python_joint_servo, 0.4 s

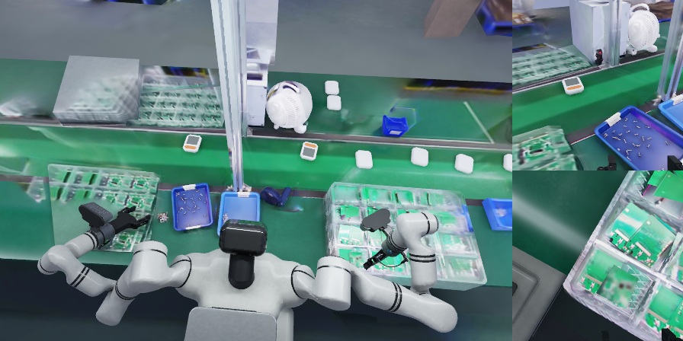R joints -9 60 -58 -112 -94 -119 156, 142 -441 204, 0 1 -100, 54 -84 -1, 62. L joints 14 -102 19 101 94 113 -120, 240 404 215, 74 -35 -58, -43 -90 0, 62. Camera -197 -40 1251, 54 3 -84, 8 -100 2
right.servo_j([-0.166, 1.053, -1.006, -1.960, -1.637, -2.082, 2.727])
right.gripper.move(0.062)
left.servo_j([0.252, -1.779, 0.331, 1.758, 1.633, 1.964, -2.095])
left.gripper.move(0.062)

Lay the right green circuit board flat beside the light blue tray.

right.servo_j([-0.117, 1.184, -1.095, -1.980, -1.756, -2.061, 3.092])
